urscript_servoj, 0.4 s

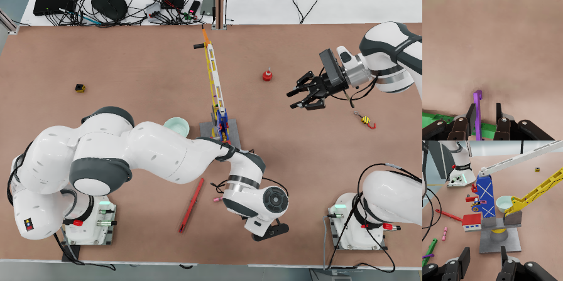R joints -16 -25 27 -150 69 103 -121, 336 -243 304, -14 81 -58, 99 13 -6, 45. L joints -67 43 -28 -99 27 134 55, -13 -136 34, 0 1 -100, -30 95 1, 30. Camera -124 9 1060, 38 3 -93, 2 -100 -3
servoj([-0.2709, -0.4311, 0.4654, -2.6151, 1.2119, 1.7995, -2.1048]) # right
rq_move(125) # right
servoj([-1.1779, 0.7581, -0.4901, -1.7199, 0.4677, 2.3339, 0.9587]) # left
rq_move(169) # left

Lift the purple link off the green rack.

rq_move(124) # right
servoj([-1.2047, 0.8013, -0.4700, -1.6765, 0.4818, 2.3532, 0.9523]) # left
rq_move(254) # left
